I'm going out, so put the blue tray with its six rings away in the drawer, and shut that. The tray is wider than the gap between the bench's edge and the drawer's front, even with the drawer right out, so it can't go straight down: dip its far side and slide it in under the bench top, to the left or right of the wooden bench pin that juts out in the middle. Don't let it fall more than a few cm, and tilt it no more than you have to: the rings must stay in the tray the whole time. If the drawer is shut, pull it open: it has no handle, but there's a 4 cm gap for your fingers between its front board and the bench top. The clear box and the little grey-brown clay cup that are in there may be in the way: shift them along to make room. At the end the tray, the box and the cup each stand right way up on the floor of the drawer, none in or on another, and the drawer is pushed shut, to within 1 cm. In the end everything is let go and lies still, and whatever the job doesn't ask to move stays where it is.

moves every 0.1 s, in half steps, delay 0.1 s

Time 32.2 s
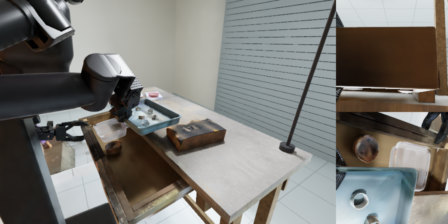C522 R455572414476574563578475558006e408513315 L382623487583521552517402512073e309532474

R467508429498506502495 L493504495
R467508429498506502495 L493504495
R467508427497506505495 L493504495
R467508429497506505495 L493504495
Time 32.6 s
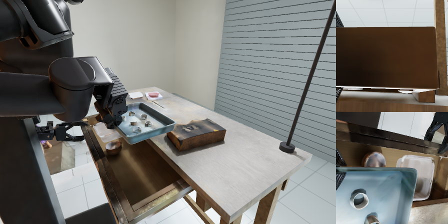C522 R448572399479574564580475555006e392507317 L382623487583521552517402512073e309532474

R468516431498504502495 L493504495
R468526433497504505495 L493504495
R474526444497504505495 L493504495
R483544469497504505495 L493504495
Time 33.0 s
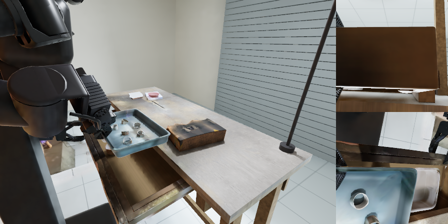C522 R443574387479574564581477554006e384503319 L382623487583521552517402512073e309532474

R491566486497502507495 L493504495
R493550497499500506495 L493504495
R496550503499500504495 L493504495
R496564503497500505495 L493504495
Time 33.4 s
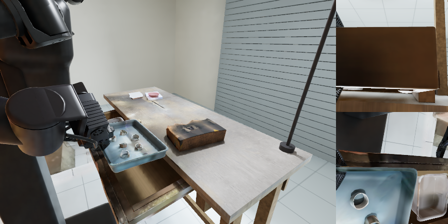C522 R442585383478575562582480553006e385506319 L382623487583521552517402512073e309532474

R494548501 L493504495
R496548503499500504495 L493504495
R498564502499498506495 L493504495
R496548501499498506495 L493504495
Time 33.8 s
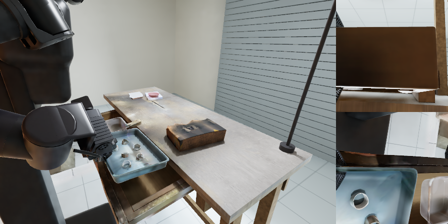C522 R442596383477576561583483553006e389512320 L382623487583521552517402512073e309532474

R506546509 L493504495
R513558514498500502495 L493504495
R532546526 L493504495
R550524537 L493504495
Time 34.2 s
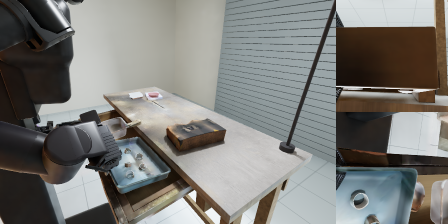C522 R445606385475576560583485553006e395518321 L382623487583521552517402512073e309532474

R559512541 L493504495
R557510541502498500495 L493504495
R548522535505498493495 L493504495
R538534527506500491495 L493504495
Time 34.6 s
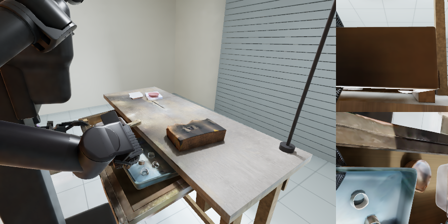C522 R457609393476576561583483553006e405525323 L382623487583521552517402512073e309532474

R517526515505500495495 L493504495
R504528507505498495495 L493504495
R498534502507498493495 L493504495
R496536501505500493495 L493504495
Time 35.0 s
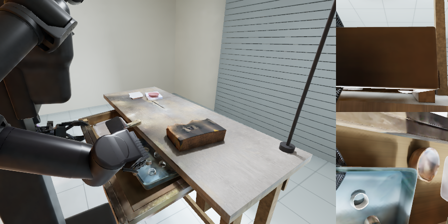C522 R462615396481574564581475553006e409530326 L382623487583521552517402512073e309532474

R496526501503500495495 L493504495
R494520501504500497495 L493504495
R494520501 L493504495
R494518499 L493504495
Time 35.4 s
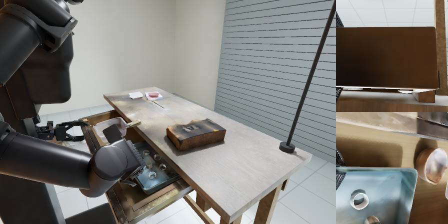C522 R462620396484573566580470551006e409532328 L382623487583521552517402512073e309532474

R494516499502500498495 L493504495
R494516501 L493504495
R492516500 L493504495
R494512499502498500495 L493504495
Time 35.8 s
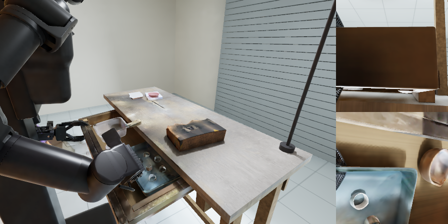C522 R462622396486573567580469551006e410533329 L382623487583521552517402512073e309532474

R494508499 L493504495
R494504499 L493504495
R494504499 L493504495
R494504499 L493504495
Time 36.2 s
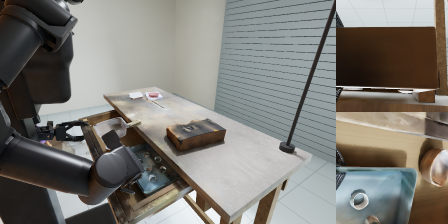C522 R462623396486572568580467551006e411534329 L382623487583521552517402512073e309532474

R493504497 L493504495
R494504499 L493504495
R494504499 L493504495
R494504499 L493504495
L493504495
L493504495
L493504495
R498500498498500500516 L493504495
R498500498498500500516 L493504495
R500500498500500500514 L493504495
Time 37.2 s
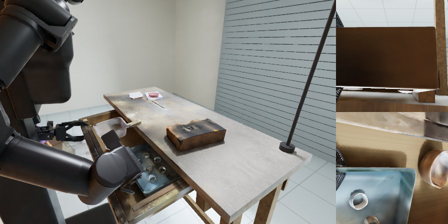C522 R461623396485572568580468551012e410534329 L382623487583521552517402512073e309532474

R502502498500500500506 L493504495
L493504495
L493504495
L493504495
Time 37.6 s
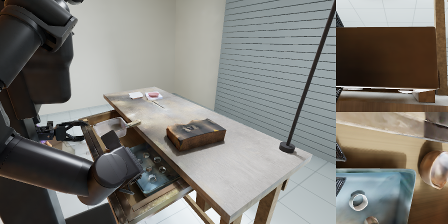C522 R461624396485572568580468551021e410534329 L382623487583521552517402512073e309532474

L493504495
R504478489 L493504495
R506456478 L493504495
R507442466 L493504495
R506440462 L493504495
R505460473 L493504495
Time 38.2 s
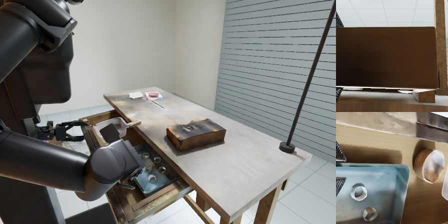C522 R463614392485572568580468551021e409529325 L382623487583521552517402512073e309532474

R507462472 L497502496
R510448467 L500502500
R515442462 L502500502
R513446465 L509498506
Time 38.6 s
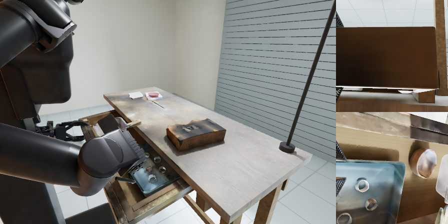C522 R465604386485572568580468551021e409522321 L382623487582521552518402512073e309531475

R513446465 L514496509e501504516
R508468478 L521496512e504508518
R500492490 L528496517
R498500498 L535496521
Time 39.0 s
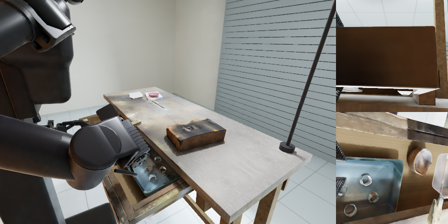C522 R467596381486572568579468551021e409517317 L383624487582523552519403513074e308531476

R498500498 L535496521
L540496525
L544496528
L551496530
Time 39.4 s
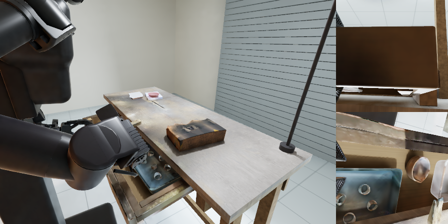C522 R467596381485572568580468551021e408517317 L388624491582523552519403513074e309533478

L553496532
L556496535
L559494537
L561494539
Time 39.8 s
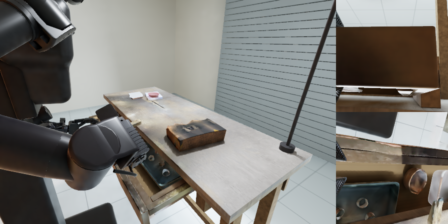C522 R467596381485572568580468551021e408517317 L395624495582523552519403513074e310534481

L561494539
L561494539
L561494539e519518502
L561494539e520518500
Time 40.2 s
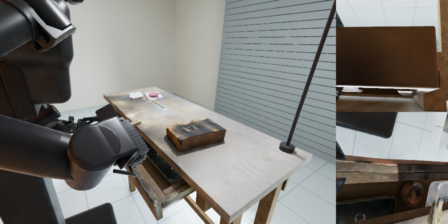C522 R467596381485572568580468551021e408517317 L406624502582523552519403513074e314537484

L559494537
L559494537
L559494537
L542494526
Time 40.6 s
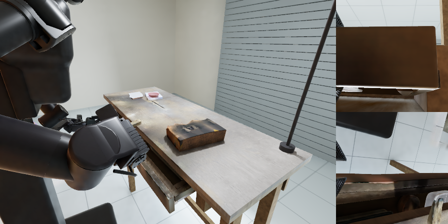C522 R467596381485572568580468551021e408517317 L414624508582523552519403513074e316540484

L535494523
L535494521
L535494521
L530494518
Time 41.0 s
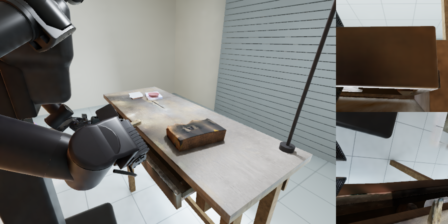C522 R467596381485572568580468551021e408517317 L421624512582523552519403513074e319542486

L528494517
L526494515
L519494512
L518494511
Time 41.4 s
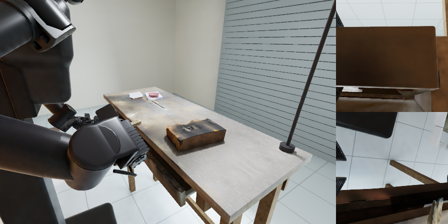C522 R467596381485572568580468551021e408517317 L424624514582523552519403513074e321543487

L519494512
L519494512
L521494512
L521494512
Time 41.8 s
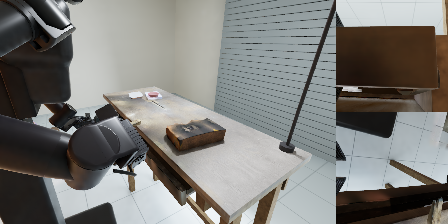C522 R467596381485572568580468551021e408517317 L425624514582523552519403513074e321544488

L519494512
L518494511
L517494511
L516494509
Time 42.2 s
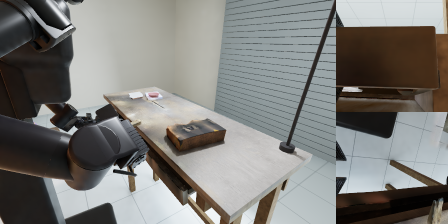C522 R467596381485572568580468551021e408517317 L426624515582523552519403513074e322544488

L516494509e507504494
L516494509
L514494509
L514494509
L516494509
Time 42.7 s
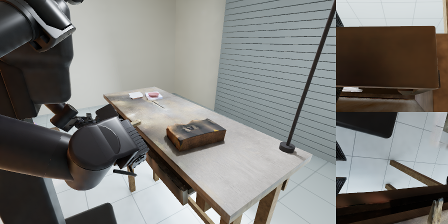C522 R467596381485572568580468551021e408517317 L426624515582523552519403513074e322544487

L516494509
L507498507502500498514
L500502502502500498508
L502502502502500498506
L500506500
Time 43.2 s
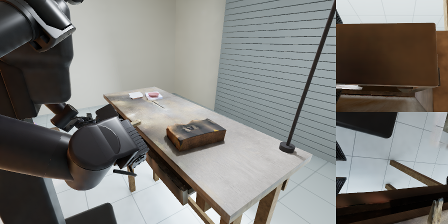C522 R467596381485572568580468551021e408517317 L426623515583521552518402512080e322544487

L491500494
L479496486
L469498480
L467498478
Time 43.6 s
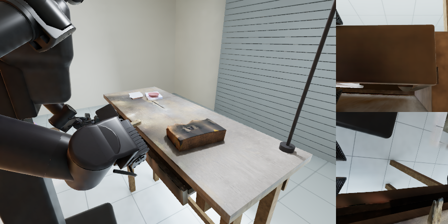C522 R467596381485572568580468551021e408517317 L424622514583521552517402512081e320543486

L460496475
L458494474
L462498475
L471498479
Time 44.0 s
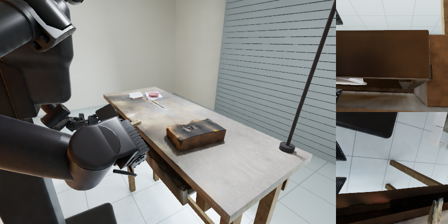C522 R467596381485572568580468551021e408517317 L416620509583521552517402512081e316540484

L476498484
L481500488
L484502491
L488500492
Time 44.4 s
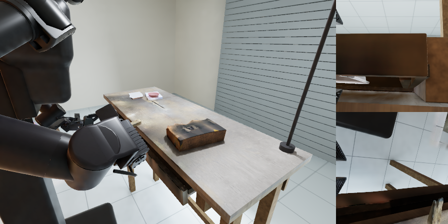C522 R467596381485572568580468551021e408517317 L412619506583521552517402512081e314537483

L488500492
L490500492
L490502492
L491502494
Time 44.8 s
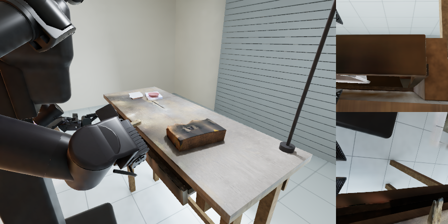C522 R467596381485572568580468551021e408517317 L410619505583521552517402512081e312536482

L493502495
L498504498
hold
hold
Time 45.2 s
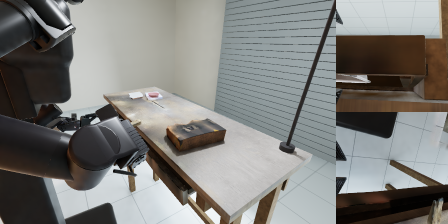C522 R467596381485572568580468551021e408517317 L409619504583521552517402512081e312536482

hold
hold
hold
hold
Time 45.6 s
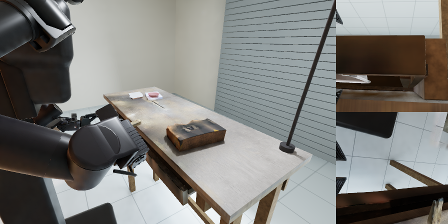C522 R467596381485572568580468551021e408517317 L409619504583521552517402512081e312536482

hold
hold
hold
hold
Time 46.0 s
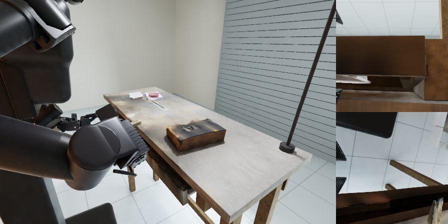C522 R467596381485572568580468551021e408517317 L409619504583521552518402512081e312536482

hold
hold
hold
hold
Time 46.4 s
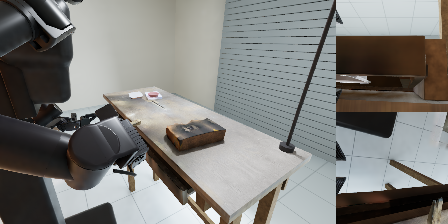C522 R467596381485572568580468551021e408517317 L409619504583521552518402512081e312536482

done
